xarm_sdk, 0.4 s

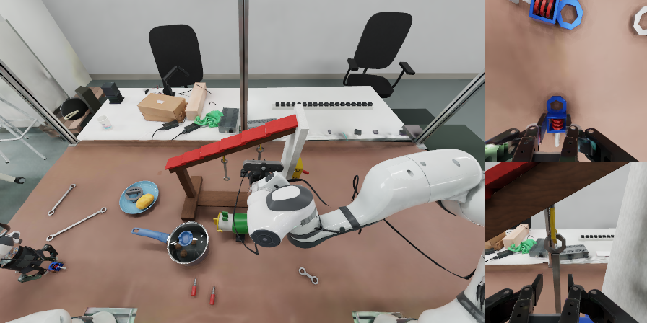R 530 -61 351, 94 -3 -34, -3 -100 -1, 36. L 225 811 20, -3 -24 -97, 99 -16 1, 28. Camera 69 1 930, 63 0 -78, 0 -100 0
right.set_servo_cartesian([530.3, -60.8, 351.4, -177.8, -69.8, -4.0])
right.set_gripper_position(353)
left.set_servo_cartesian([225.3, 810.8, 20.2, 179.6, 13.8, 80.6])
left.set_gripper_position(274)

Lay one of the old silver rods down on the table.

right.set_servo_cartesian([541.7, -62.8, 349.4, -179.1, -69.9, -1.6])
right.set_gripper_position(356)
left.set_servo_cartesian([225.5, 811.0, 38.7, 179.6, 13.8, 80.7])
left.set_gripper_position(0)
